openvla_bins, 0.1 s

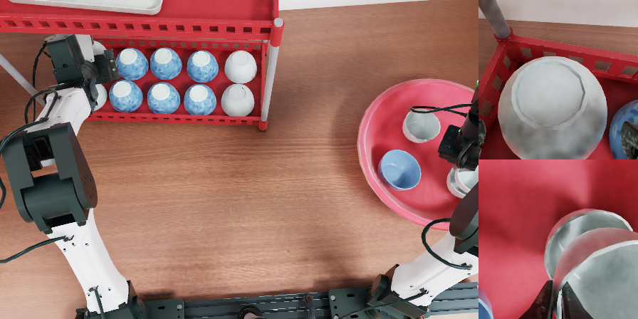R 476 13 853, 23 46 85, 82 38 -43, 5. L -358 -238 952, -18 -50 85, 98 -17 11, 87. Camera 899, 0 -33 -95

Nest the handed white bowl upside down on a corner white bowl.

127 130 130 126 127 128 1 129 131 123 129 128 128 229
